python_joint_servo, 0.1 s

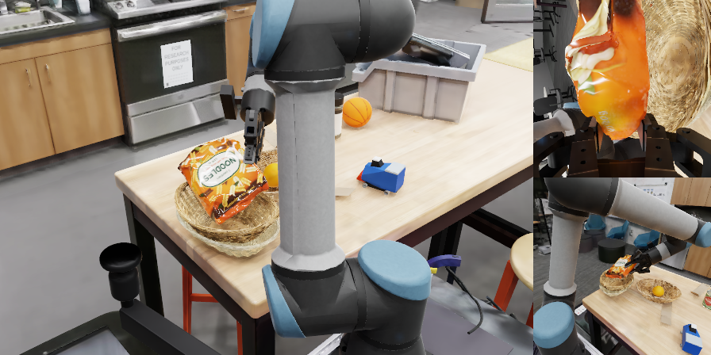R joints -217 -75 93 -50 -76 -82, 378 -47 157, -52 69 -50, 30 -40 -86, 30. Camera -331 629 701, 60 -61 -51, -71 -70 0
arm.servo_j([-3.794, -1.310, 1.632, -0.871, -1.334, -1.428])
arm.gripper.move(0.030)

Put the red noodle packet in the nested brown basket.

arm.servo_j([-3.776, -1.280, 1.610, -0.848, -1.359, -1.421])
arm.gripper.move(0.000)
